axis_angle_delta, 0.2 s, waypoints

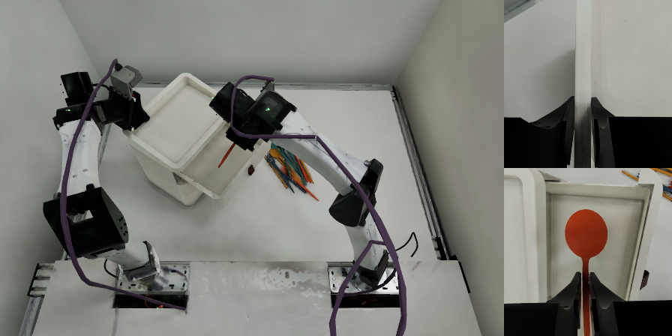R 310 62 274, 61 5 -79, -43 -82 -38, 6. L 392 333 266, 71 -48 -52, -55 -83 2, 16. Camera -182 37 964, 50 -1 -87, 0 -100 2

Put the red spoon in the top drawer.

right position: -0.4 0.4 -0.8; rotation: -0.80 -0.26 -0.54 1.7; gripper: 0.0
left position: 0.0 0.0 0.0; rotation: -0.21 -0.59 0.78 0.1; gripper: 0.0
